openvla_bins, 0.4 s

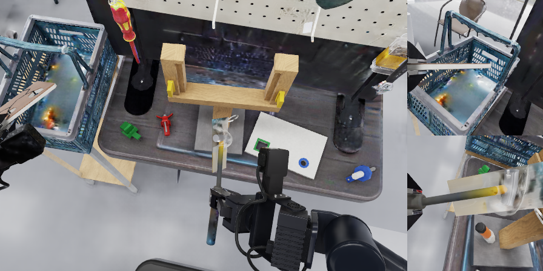R 32 127 693, -47 -15 87, 87 6 49, 19. L -380 -22 638, -12 -55 83, 42 73 54, 8. Camera 857, 0 -33 -94

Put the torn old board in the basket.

128 128 128 128 128 128 18 121 102 142 130 99 121 0
